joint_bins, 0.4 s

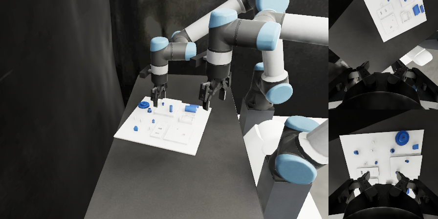R joints -173 -73 106 -123 -90 25, 535 -48 114, 0 0 -100, -32 -95 0, 85. L joints -204 -117 117 -89 -91 18, 321 252 298, -2 -1 -100, -66 -75 2, 85. Camera 441 1030 771, 5 -84 -55, -100 -7 0

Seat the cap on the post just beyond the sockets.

130 140 125 120 128 127 255 128 128 128 128 128 128 255
